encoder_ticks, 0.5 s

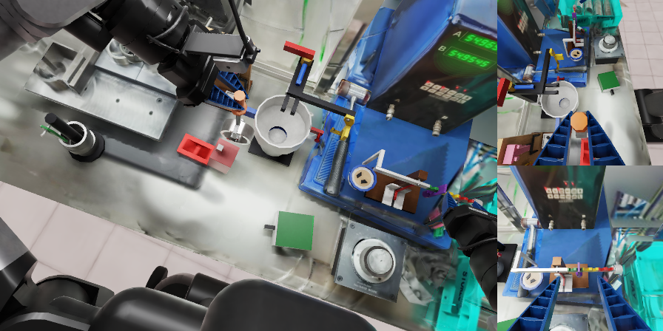R joints 13 -87 -37 -142 113 -71 140, 386 -332 296, 70 0 -71, 1 -100 0, 49. L joints -104 82 -80 -88 -31 -71 -26, 399 112 373, 2 -72 -69, -100 -1 -2, 18. Camera 159 44 882, 26 3 -96, 33 -94 6
2191,1055,1628,428,3335,1235,3636,49,864,2977,1140,1051,1698,1242,1751,18

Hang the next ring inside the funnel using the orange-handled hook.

2191,1055,1628,428,3335,1235,3636,50,847,2926,1141,1067,1682,1275,1731,0
